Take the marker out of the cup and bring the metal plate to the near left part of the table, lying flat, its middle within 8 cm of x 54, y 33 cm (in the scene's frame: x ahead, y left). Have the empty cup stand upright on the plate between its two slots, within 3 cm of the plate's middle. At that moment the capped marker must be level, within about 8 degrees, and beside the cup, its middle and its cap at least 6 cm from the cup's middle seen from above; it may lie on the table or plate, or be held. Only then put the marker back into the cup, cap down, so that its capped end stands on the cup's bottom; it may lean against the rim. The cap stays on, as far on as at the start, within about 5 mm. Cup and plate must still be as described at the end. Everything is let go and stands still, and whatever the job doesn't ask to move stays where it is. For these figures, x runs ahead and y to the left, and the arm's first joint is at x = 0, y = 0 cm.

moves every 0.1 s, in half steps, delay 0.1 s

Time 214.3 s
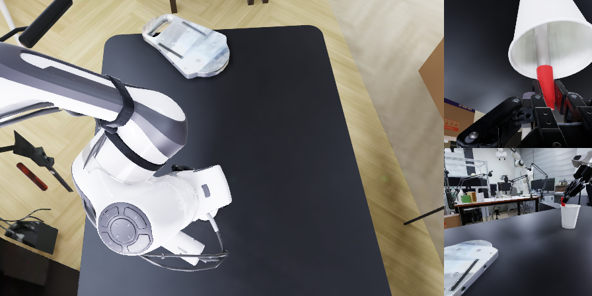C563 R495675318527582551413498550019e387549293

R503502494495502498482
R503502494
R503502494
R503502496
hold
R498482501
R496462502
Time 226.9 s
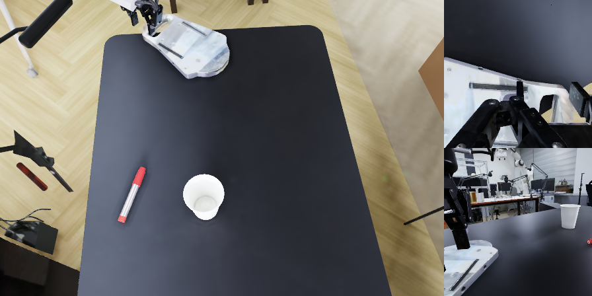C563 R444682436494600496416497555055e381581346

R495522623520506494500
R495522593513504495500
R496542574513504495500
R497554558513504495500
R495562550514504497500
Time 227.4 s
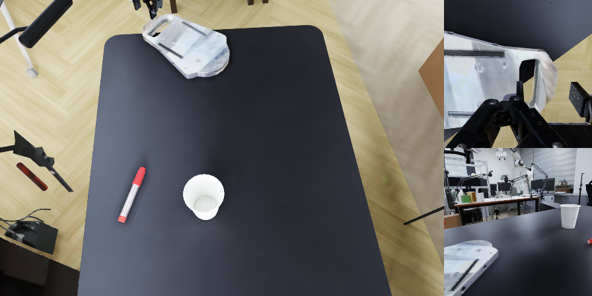C563 R444683451498600505418496558055e380591350

R491560543512504498500
R489550535511502499500
R488542529508500498500
R486536521
R486534516
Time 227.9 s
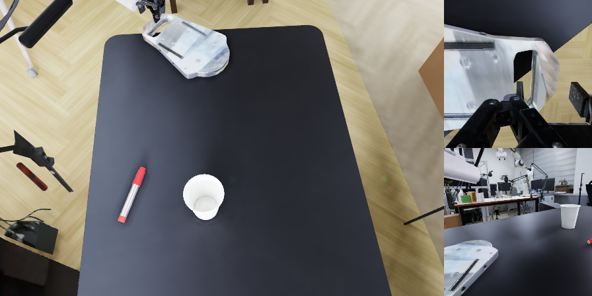C563 R445691456501599511420494560055e381595351

R484534513
R486536512
R486536512
R486532512
R487526514
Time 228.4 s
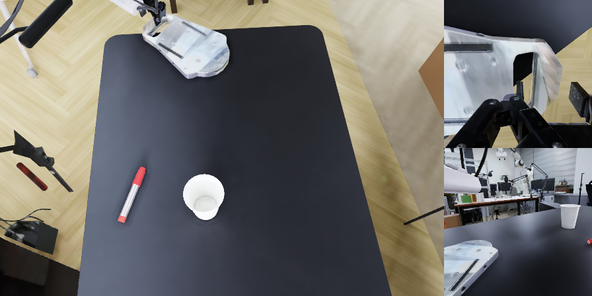C563 R445694456501599512420494560055e381597351

R487520514
R487516514
R487516514
R487516514
R487516514
R487516514
R487516514
R487516514
R487516514
R489514513
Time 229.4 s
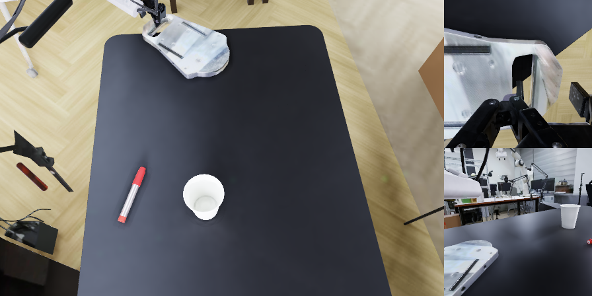C563 R444695456500599512420493560055e381598352

R496510509
R502506504
R506502499
R508498498
R507498496
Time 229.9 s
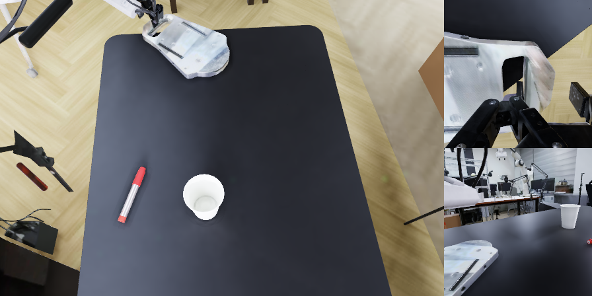C563 R443697458500599513420492559055e380599353

R507498496
R504498495
R504498495
R504498495
R504498495
R504498495
R504498495
R504498498
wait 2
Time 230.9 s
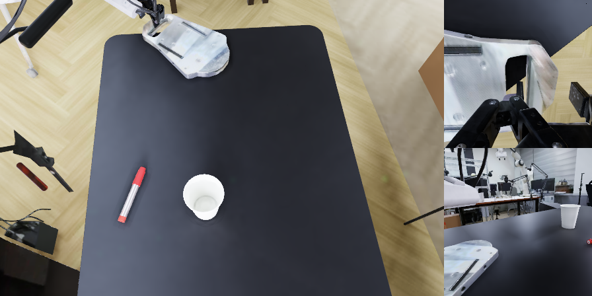C563 R443697458501599512420493560055e380599353

hold
hold
hold
R503512501
R507524505500502500500
R506538503
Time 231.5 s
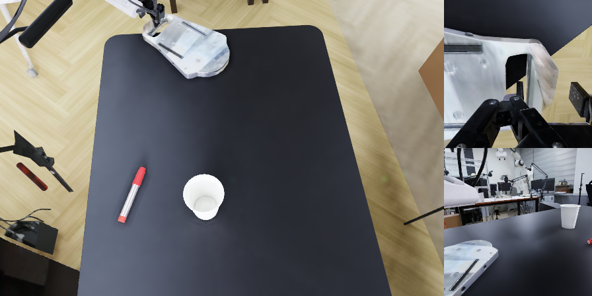C563 R444697458501599513420493559055e380600353

R504546503
R501544502
R502536504
R503522505
R503512505
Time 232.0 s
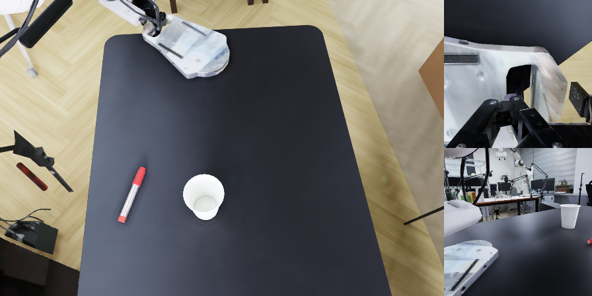C563 R444704457500599512420493559055e380605353

R505506504
R505502504
R505502504502502499460
R504502503500502500460
R504502503500502500460
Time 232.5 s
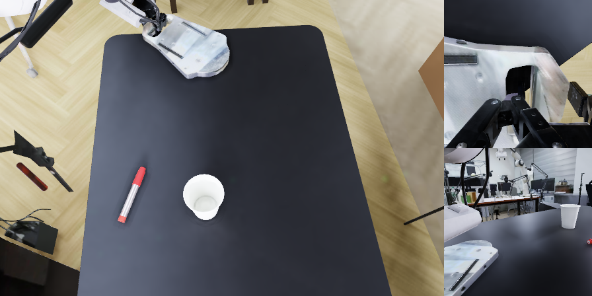C563 R444705458500599512420493559047e380606353

R503502501500502500460
R501504502500502500460
R501504502500502500460
R501504502500502500460
hold
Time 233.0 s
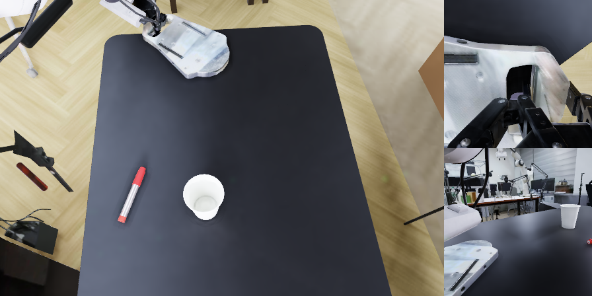C563 R444705458501599512420493559041e380607353

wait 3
R500492500
R500480500
R499468494
R500458487
R503456467
R507456444
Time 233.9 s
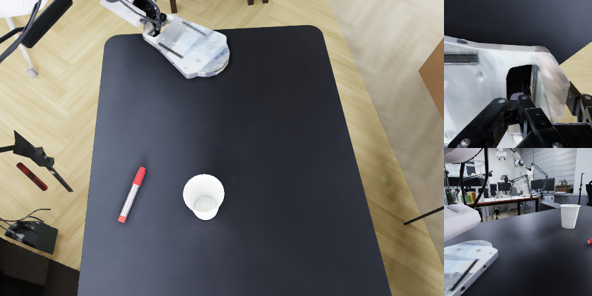C563 R444705458501599512420493559041e381606353

R509458423500500500490
R512458403
R510458391499498503490
R505460384
R499460386498496505490
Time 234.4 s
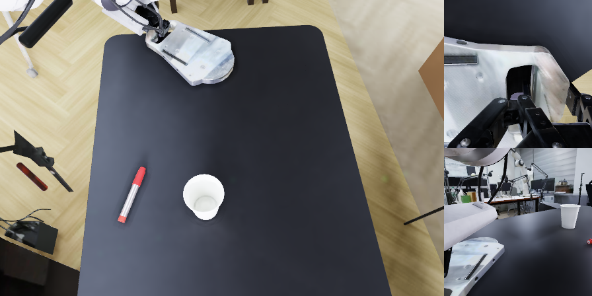C563 R448705449502599513420494559041e382596350

R490460387498496505490
R484460393500496504490
R481460395500496504490
R475460396503496505490
R472460395503496505490
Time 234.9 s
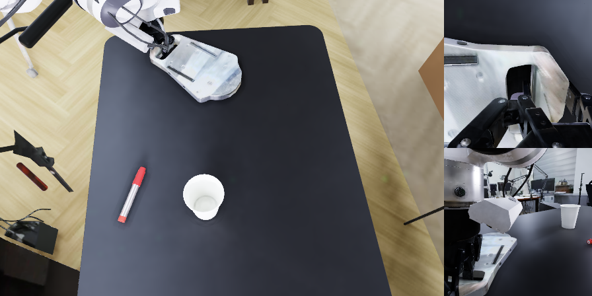C563 R452705434502599511418495558041e384584345

R466460396503496505490
R461460396501494506490
R455460397501494506490
R449460398502494504490
R443460401502494504490
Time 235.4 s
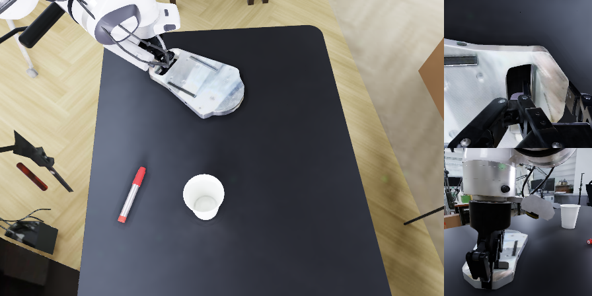C563 R452704419501599511417495555041e385575338

R437460402502492504490
R431460403502492504490
R426460406502492504490
R421462406502492504490
R419462407502492504490
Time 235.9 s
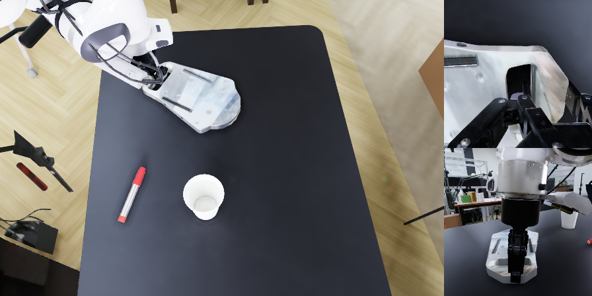C563 R448704405501599511414495551041e384567332

R419462411502492504490
R422462417502492504490
R429462429502494504490
R436466439501494502490
R441468448
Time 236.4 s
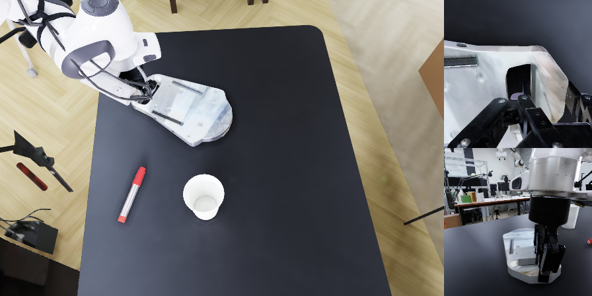C563 R441704394500599511412495547041e383560327

R445472456502496499490
R451472463
R456478469501496497490
R461484473498496496490
R463490477497496495490
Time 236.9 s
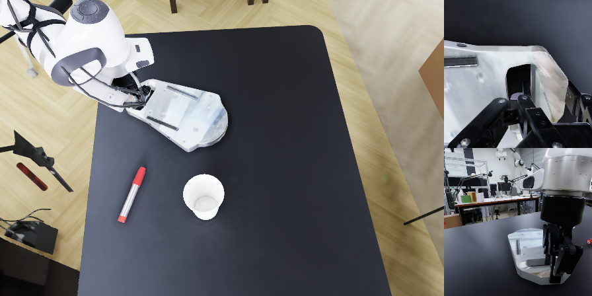C563 R438704390501599511412496547041e381557325

R463494477496496493490
R463500477495496494490
R463500477495498494514
R463500477494498497514
R463500477495500498514
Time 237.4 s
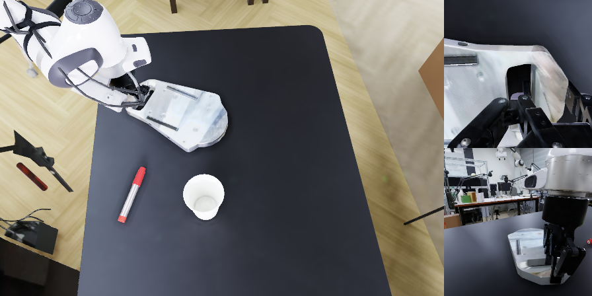C563 R438704389504599511411499546044e380557326

R467496481497498499507
R474492484
R477490487
R477490487
R477490487
R477490487
R477490487
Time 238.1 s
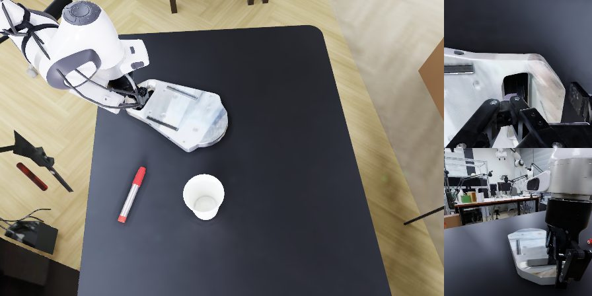C563 R436705388504599509411499546054e379557326

R477488487
R479488491
R486488496
R487490498
R488492499
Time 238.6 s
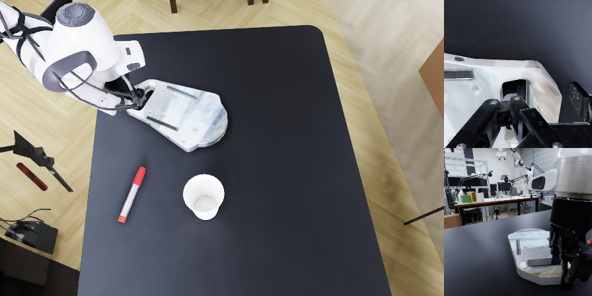C563 R435705387505599509411500545054e379556326

R488492499
R489494501
R489494501
R489494501
R489494501
R489494501
R489494501
R489494501
R491496500
R492496502
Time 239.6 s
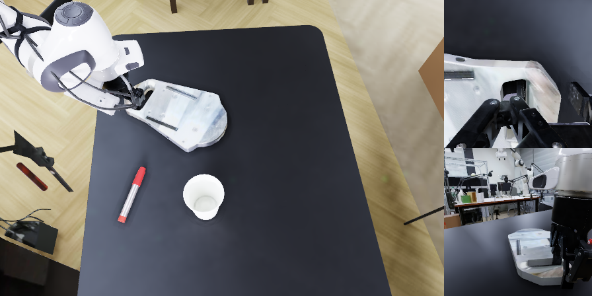C563 R434704387505599509411500545054e378555325

R494498501
R495500503
R495500503
R495500503
R495500503
R495500503
R495500503
R496500502
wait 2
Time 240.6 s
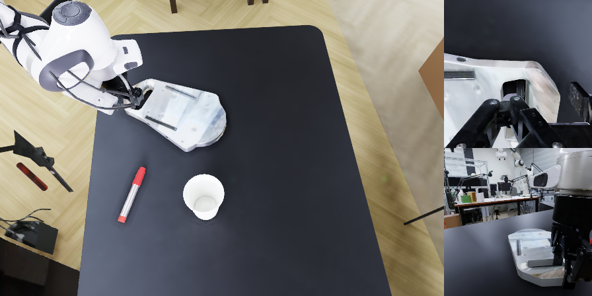C563 R434704387505599509411500545054e378554325

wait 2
R504482507
R509462513
R515426503497500499500
R523394492495500498500
R538400464494500497500
R549418438494502497500
